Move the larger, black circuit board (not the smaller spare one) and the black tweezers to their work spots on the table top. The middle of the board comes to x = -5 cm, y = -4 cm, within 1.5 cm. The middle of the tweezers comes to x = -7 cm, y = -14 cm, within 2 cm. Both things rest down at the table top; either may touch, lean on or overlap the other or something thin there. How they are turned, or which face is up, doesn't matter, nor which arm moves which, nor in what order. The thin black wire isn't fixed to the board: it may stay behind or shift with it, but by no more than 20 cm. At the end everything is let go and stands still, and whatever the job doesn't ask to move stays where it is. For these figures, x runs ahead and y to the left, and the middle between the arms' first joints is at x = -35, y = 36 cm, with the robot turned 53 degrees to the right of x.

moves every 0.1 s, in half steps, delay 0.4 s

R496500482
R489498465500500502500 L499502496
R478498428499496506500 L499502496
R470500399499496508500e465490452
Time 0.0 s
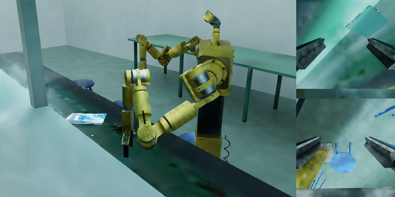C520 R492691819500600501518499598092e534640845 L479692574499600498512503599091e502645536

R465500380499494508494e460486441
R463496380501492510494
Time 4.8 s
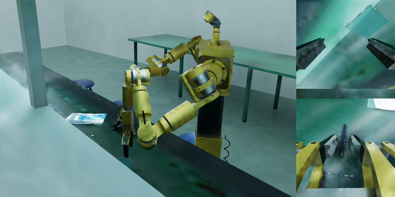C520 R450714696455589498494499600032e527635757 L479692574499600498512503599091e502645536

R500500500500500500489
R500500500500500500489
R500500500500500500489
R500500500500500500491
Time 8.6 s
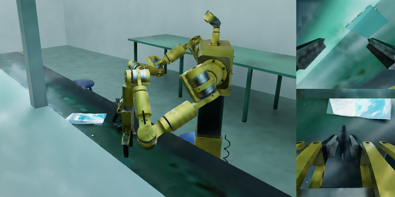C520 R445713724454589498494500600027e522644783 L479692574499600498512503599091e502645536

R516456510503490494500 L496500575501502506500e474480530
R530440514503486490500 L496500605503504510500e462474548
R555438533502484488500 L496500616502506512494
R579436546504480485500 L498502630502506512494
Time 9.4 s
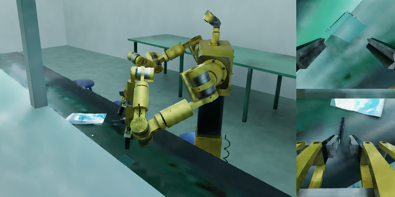C520 R457702729465594495481498598027e518638789 L479692598492600498511502599088e494642550

R599486559504482487500 L502508633504506516494
R586492553505486489500 L502510635502506516500
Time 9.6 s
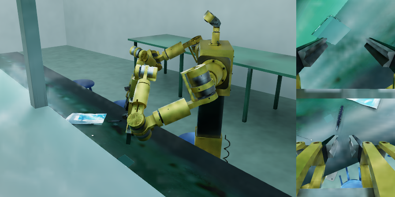C520 R465697733470595494474498597027e517637794 L479693609489599500512501599084e491641558

R559496534501490492500 L502512633502506516494
R535500521501492496500 L502514633502506514500
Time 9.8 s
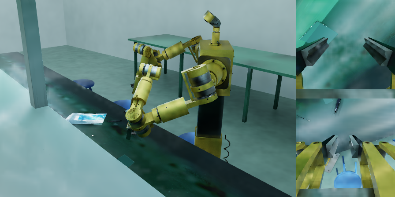C520 R481693742479597494464498593027e517637801 L478693626481598502513501599080e489640572

R516500510e497482523 L504518629502506514494
R502500502e495476521 L501522625504504514500
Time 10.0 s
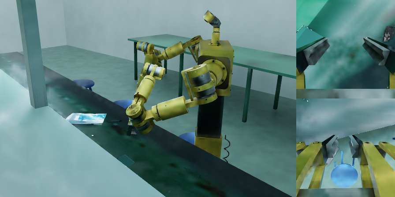C520 R492692748484598494458499591027e518638806 L477694640475597503514500599076e489640583

R497498506 L503528598503504510500
L504532572501502508500
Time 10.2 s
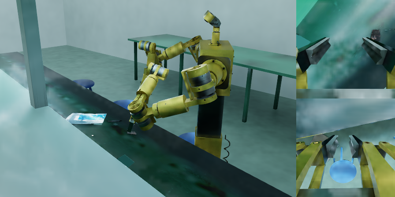C520 R498691751487599494454499589027e518638808 L477696654470595505516500599073e490639594

L503532538499502506500
Re498484512 L503530510499502504500
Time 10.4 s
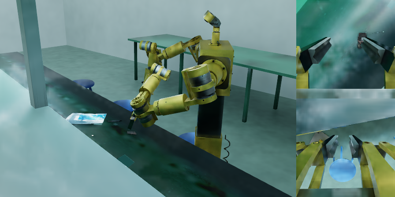C520 R499691751487599494453500588027e518637810 L477698668465593506517500598070e493638604

Re498484512 L502518500
R497498505 L502506498
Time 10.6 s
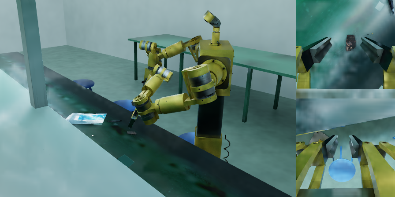C520 R499691751487599494453499588027e518636811 L477701678461592508518499598069e496638610

hold
hold
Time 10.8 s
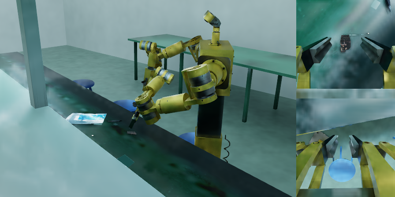C520 R499691751487599494453499588027e518636811 L477704681459591508519500598069e497639613

hold
hold
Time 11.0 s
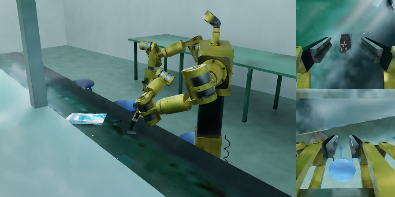C520 R499691751487599494453499588027e518634812 L477706681459591508519500598069e498639612

hold
hold
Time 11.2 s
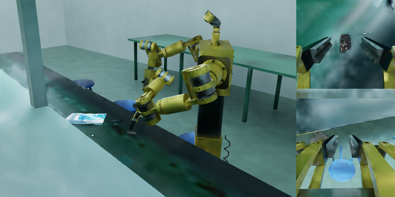C520 R499691752487599494453499588027e518634812 L477706681459591508519500598069e498640612

hold
L496516499
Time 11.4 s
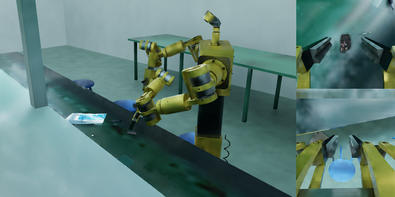C520 R499691751487599494453499588027e518634812 L477706681459591508519500598069e498640612

L494532499
L495536497
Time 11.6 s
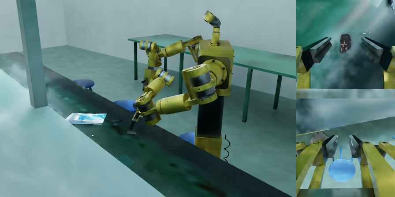C520 R499691751487599494453499588027e518634812 L477706681459591508519500598069e498640612

L497534496
L499526496
L502520498
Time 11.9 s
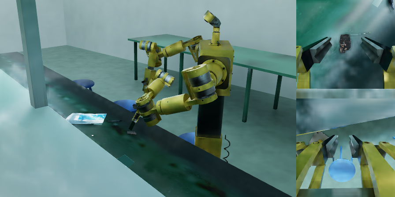C520 R499691751487599494453499588027e518634813 L477708682459591509519499598069e498640612

L500510498
hold
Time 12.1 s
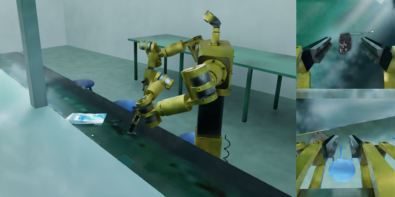C520 R499691751487599494453499588027e518634813 L476711681459591509519499598069e498642611

hold
hold
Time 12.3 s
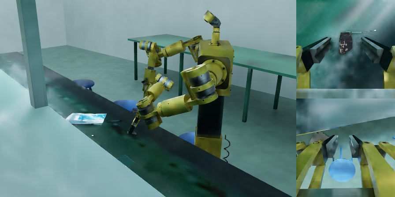C520 R499691751487599494453499588027e518634813 L476714681459591508519500598069e499643610

hold
L502504500500500500494
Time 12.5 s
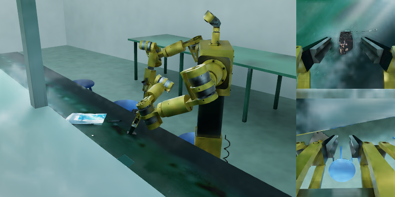C520 R499691751487599494453499588027e518634813 L476715681459591508519500598069e499644610

L500506502500500500494
L500504500500500500489
L500500500500500500489
L500500500500500500489
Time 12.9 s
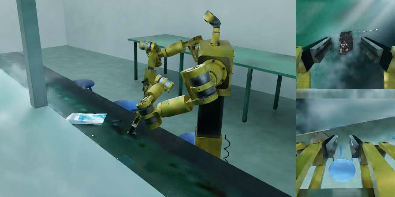C520 R499691751487599494453499588027e518634813 L476715681459591508519500598068e499644610

L500500500500500500489
L500500500500500500489
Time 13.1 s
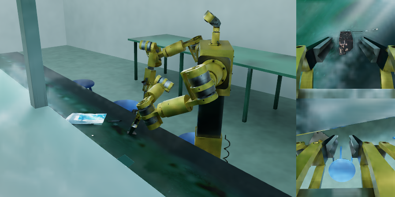C520 R499691751487599494453499588027e518634813 L476715681459591508519500598062e499644610

L500500500500500500489
L500500500500500500489
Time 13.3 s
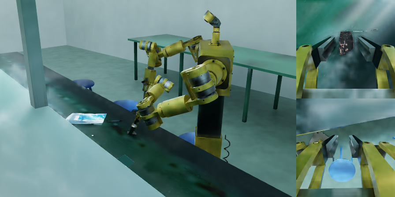C520 R499691751487599494453499588027e518634813 L476715681459591508519500598053e499644610

L502500500502500500489
L502500500500500500489
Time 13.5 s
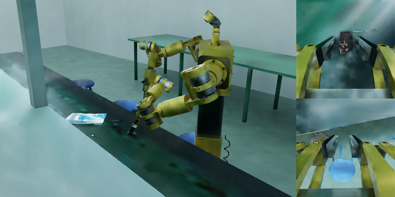C520 R499691751487599494453499588027e518634813 L476715681459591508519500598045e499644610

L500502500500500500489
L500500500500500500494
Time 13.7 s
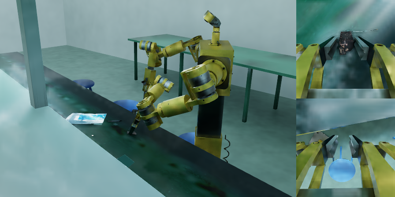C520 R499691751487599494453499588027e518634813 L476715681459591508519500598039e499644610

L500500500500500498494
L500494502500500500494
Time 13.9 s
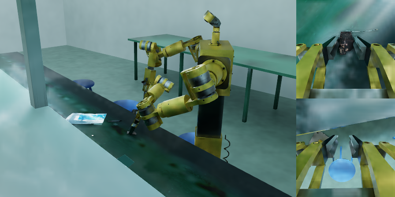C520 R499691751487599494453499588027e518634813 L476715681459591508519500598035e499644610

L500486500500500500504
L499474504
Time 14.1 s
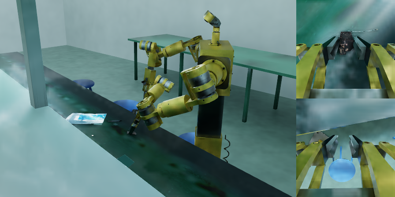C520 R499691751487599494453499588027e517634813 L476715681459591508519500598035e499644610

L491462511
L490468516
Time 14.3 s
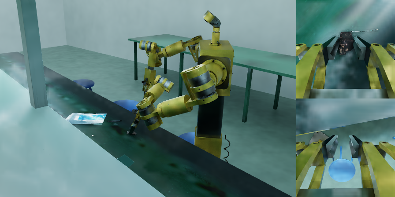C520 R499691751487599494453499588027e517634813 L476715681459591508519500598035e499644610

L490480514
L495490509
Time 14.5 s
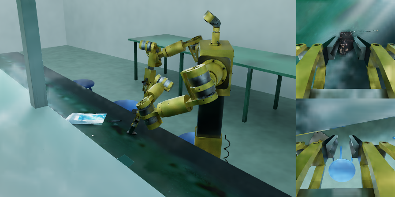C520 R499691751487599494453499588027e517634813 L476713680459591508519500598035e499643610

L499496504
hold
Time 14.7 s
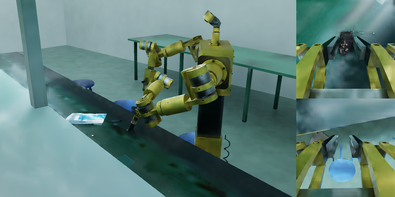C520 R499691751487599494453499588027e518634813 L475710682459591508519500598035e498641611

hold
hold
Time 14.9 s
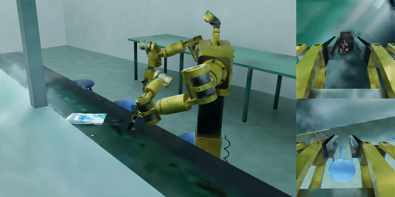C520 R499691751487599494453499588027e518634813 L474708683459591508519500598035e498640612

L490496516
L478494531500502500500
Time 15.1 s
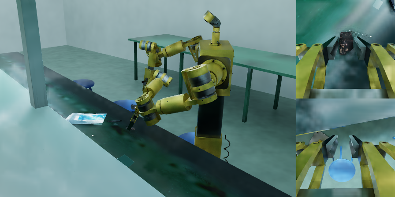C520 R499691751487599494453499588027e518634813 L474708683459591508519500598035e498639612

L458496558500506502500
L441502581500506502500
L449510568500504500500
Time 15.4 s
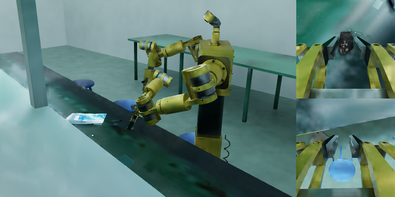C520 R499691751487599494453499588027e518634813 L474708684459591508519500598035e498639613

L463518552500506500500
L476522532
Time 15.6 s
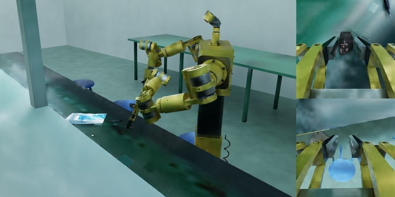C520 R499691751487599494453499588027e517634813 L472708686460591508520500598035e498638614

L488522518500502500500
L495520511e499490504
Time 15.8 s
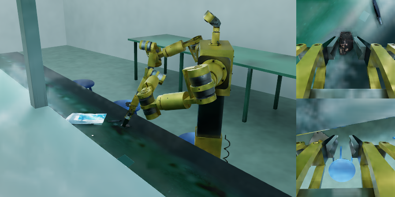C520 R499691751487599494453499588027e517634813 L464709697460591510523500597035e500633620

L499516504e496490501
L492502499500500502515
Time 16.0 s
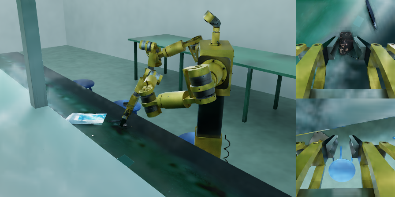C520 R499691751487599494453499588027e517634813 L461710701460591511525500597035e502632623

L498500498500500500515
L500500498500500500512
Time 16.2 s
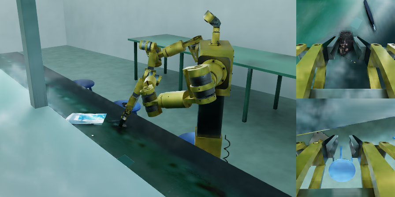C520 R499691751487599494453499588027e517634813 L460713703460591512526499596035e503632625

hold
hold
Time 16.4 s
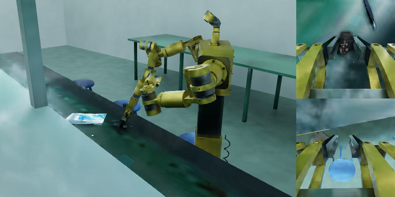C520 R499691751487599494453499588027e517634813 L460714704460591512527499596036e503631626

hold
hold
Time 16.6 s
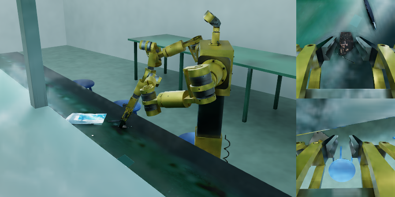C520 R499691751487599494453499588027e517634813 L460714704460591512527499596048e502631625

L500490500
L502478500
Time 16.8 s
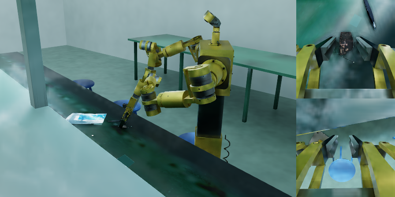C520 R499691751487599494453499588027e517634813 L460714704460591512527499596049e502631625

L514454498
L524438495
L539430493
L553430489
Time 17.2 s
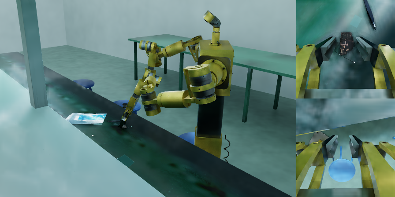C520 R499691751487599494453499588027e517634813 L460714704460591512527500596049e502631625

L542448494e488464498
L524466497e490466499
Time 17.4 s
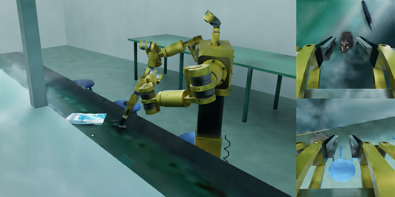C520 R499691751487599494453499588027e517634813 L462708703460591511527500596049e501628625

L504480497
L500494500
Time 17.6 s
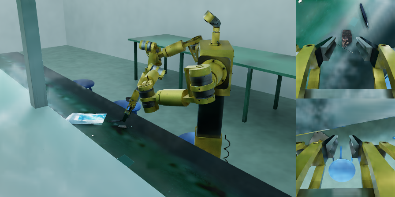C520 R499691751487599494453499588027e517634813 L467701701460591511526500597049e500625625

hold
hold
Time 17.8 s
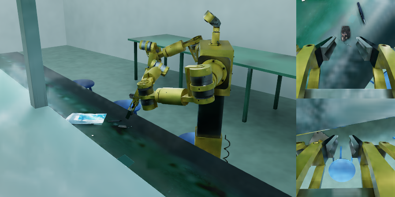C520 R499691751487599494453499588027e517634813 L472696701461591512527499596049e499622624

hold
hold
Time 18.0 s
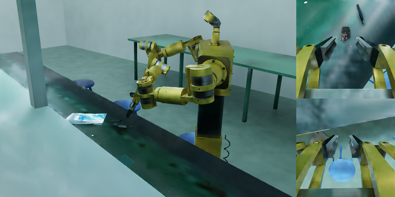C520 R499691751487599494453499588027e517634813 L472695700460591512527499596049e498621624

hold
hold
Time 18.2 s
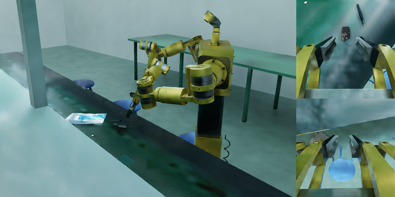C520 R499691751487599494453499588027e517634813 L472695700460591512527499596049e498621624

hold
hold
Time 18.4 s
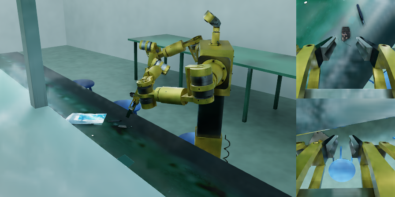C520 R499691751487599494453499588027e517634813 L472695700460591512527499596049e498621624

hold
hold
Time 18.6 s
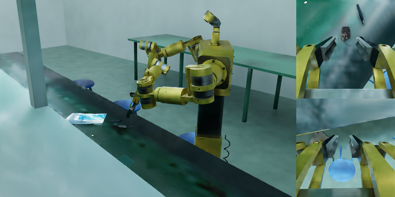C520 R499691751487599494453499588027e517634813 L472695700460591512527499596049e498621624

hold
hold
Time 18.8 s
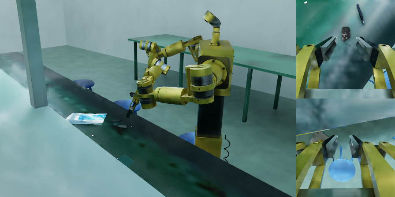C520 R499691751487599494453499588027e517634813 L472695700460591512527499596049e498621624

hold
hold
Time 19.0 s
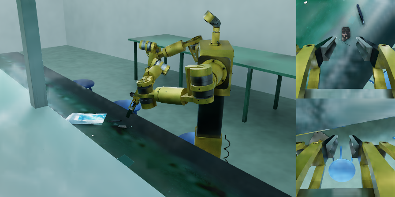C520 R499691751487599494453499588027e517634813 L472695700460591512527499596049e498621624

done
